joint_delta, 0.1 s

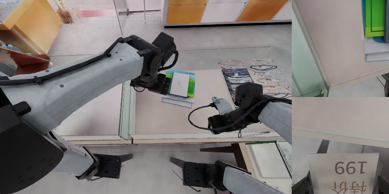R joints -15 80 38 -48 0 -30, 190 -281 13, 0 0 -100, 25 -97 0, 66. L joints -36 102 83 -58 -6 -22, 316 18 113, 24 -5 -97, -24 -97 -1, 98. Camera 67 3 541, 42 7 -90, 8 -100 -4

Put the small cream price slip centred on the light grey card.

R500514492498499505492 L568392412475540590501
